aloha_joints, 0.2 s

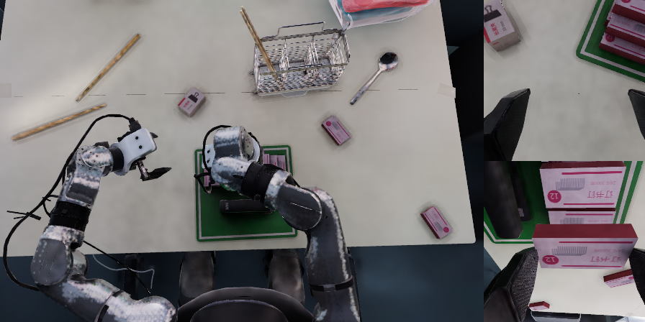R joints -107 -10 99 30 21 66 85, 304 -32 105, -1 -28 -96, 100 0 -1, 67. L joints -60 73 -61 19 -49 15 -58, 333 180 88, 29 -64 -71, -91 -41 0, 78. Camera 149 7 863, 21 -1 -98, -1 -100 1
[-1.042, 1.283, -1.068, 0.333, -0.850, 0.266, -1.017, 0.95, -1.870, -0.178, 1.729, 0.524, 0.369, 1.145, 1.484, 0.82]

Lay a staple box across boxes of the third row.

[-1.042, 1.283, -1.068, 0.333, -0.850, 0.266, -1.017, 0.96, -1.856, -0.153, 1.730, 0.541, 0.365, 1.153, 1.464, 0.67]
